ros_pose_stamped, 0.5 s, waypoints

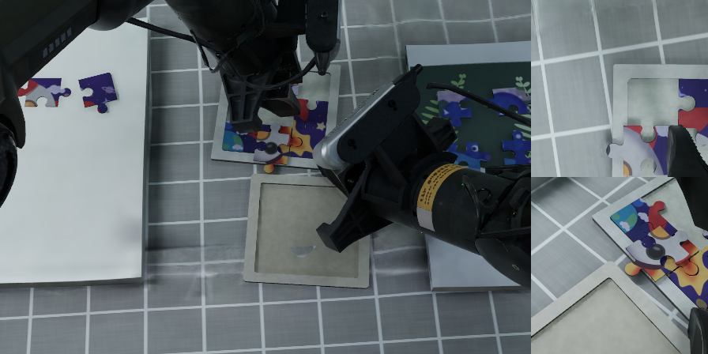R 319 -28 16, 54 55 -64, 71 -70 -1, 0. L 384 12 37, 0 -39 -92, -100 9 -4, 25. Camera -25 19 711, 43 2 -90, 1 -100 -2
right_pose: {position: {x: 0.3186, y: -0.0284, z: 0.0164}, orientation: {x: -0.835, y: -0.349, z: -0.391, w: 0.167}}
right_gripper: {position: 0.0000}
left_pose: {position: {x: 0.3840, y: 0.0117, z: 0.0365}, orientation: {x: 0.659, y: -0.726, z: 0.146, w: 0.132}}
left_gripper: {position: 0.0253}

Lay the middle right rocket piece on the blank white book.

right_pose: {position: {x: 0.3187, y: -0.0282, z: 0.0162}, orientation: {x: -0.835, y: -0.349, z: -0.391, w: 0.167}}
left_pose: {position: {x: 0.3790, y: 0.0130, z: 0.0155}, orientation: {x: 0.662, y: -0.725, z: 0.129, w: 0.137}}
left_gripper: {position: 0.0150}
